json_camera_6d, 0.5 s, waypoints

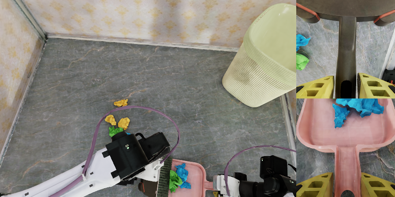R 234 304 651, -60 24 76, 16 -90 41, 25. L -75 216 590, -16 41 90, -11 90 -43, 23. Camera 757, 0 -39 -92
{"right": {"position": [0.234, 0.304, 0.651], "rotation": [-0.784, -0.371, -0.497, 0.163, -0.897, 0.412], "gripper": 0.025}, "left": {"position": [-0.075, 0.216, 0.590], "rotation": [0.981, 0.167, 0.094, -0.112, 0.896, -0.429], "gripper": 0.023}}

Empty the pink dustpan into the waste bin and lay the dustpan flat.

{"right": {"position": [0.228, 0.296, 0.641], "rotation": [-0.697, -0.429, -0.574, 0.212, -0.889, 0.407], "gripper": 0.000}, "left": {"position": [-0.120, 0.201, 0.561], "rotation": [0.989, 0.113, -0.095, -0.144, 0.883, -0.447], "gripper": 0.000}}
